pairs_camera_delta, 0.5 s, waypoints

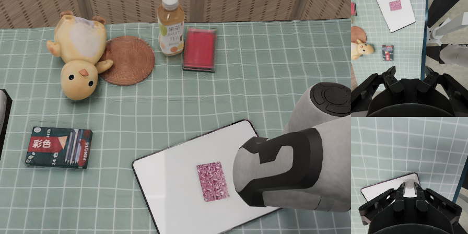R 216 142 866, -2 52 86, 9 85 -51, 26. L -270 86 594, 1 50 87, 2 87 -50, 85. Camera 867, 0 -50 -87

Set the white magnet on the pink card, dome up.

R: position x=-83 y=-15 z=+9 rotation rx=-0.1 ry=+0.2 rz=+0.2 grip=-12
